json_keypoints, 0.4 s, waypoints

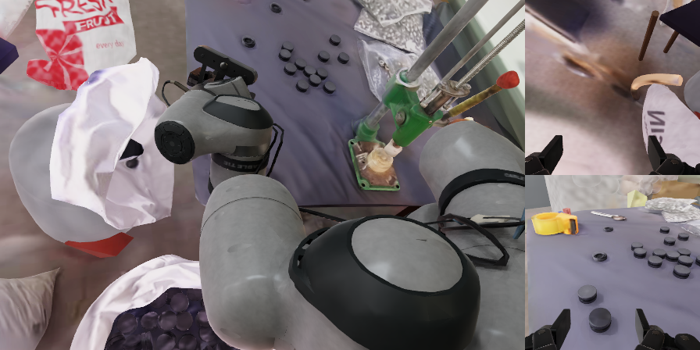R 516 -448 73, 51 -75 -42, -83 -56 0, 71. L 349 534 395, 47 0 -89, -1 -100 0, 89. Camera 84 5 690, 26 -50 -82, -56 -77 29
{"right": {"points": [455.1, -357.9, 123.4, 553.9, -422.1, 72.6, 478.5, -473.4, 72.5]}, "left": {"points": [293.3, 534.2, 501.0, 348.4, 479.2, 394.6, 349.8, 588.4, 395.0]}}

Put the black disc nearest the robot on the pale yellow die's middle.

{"right": {"points": [459.6, -356.8, 118.3, 559.9, -418.7, 67.5, 486.3, -472.0, 68.4]}}
